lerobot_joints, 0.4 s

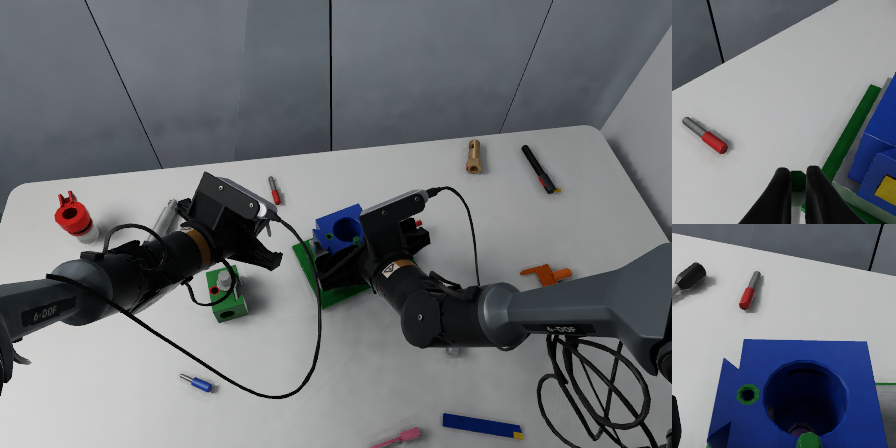R joints 51 112 -48 54 -36 -31, 366 -25 130, 82 27 -50, 31 -95 0, 99. L joints -16 103 -45 46 -30 -29, 404 104 154, 64 -56 -52, -66 -75 0, 9. Camera 10 48 710, 55 -8 -83, -14 -99 0
{"right_j1.pos": 51.1, "right_j2.pos": 111.8, "right_j3.pos": -48.2, "right_j4.pos": 54.0, "right_j5.pos": -36.4, "right_j6.pos": -31.1, "right_grip.pos": 99, "left_j1.pos": -15.7, "left_j2.pos": 103.1, "left_j3.pos": -45.3, "left_j4.pos": 45.9, "left_j5.pos": -29.6, "left_j6.pos": -28.7, "left_grip.pos": 9}

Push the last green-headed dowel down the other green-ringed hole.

{"right_j1.pos": 57.5, "right_j2.pos": 101.0, "right_j3.pos": -37.1, "right_j4.pos": 55.7, "right_j5.pos": -40.0, "right_j6.pos": -31.1, "right_grip.pos": 100, "left_j1.pos": -21.4, "left_j2.pos": 102.9, "left_j3.pos": -52.3, "left_j4.pos": 62.7, "left_j5.pos": -27.7, "left_j6.pos": -43.8, "left_grip.pos": 0}
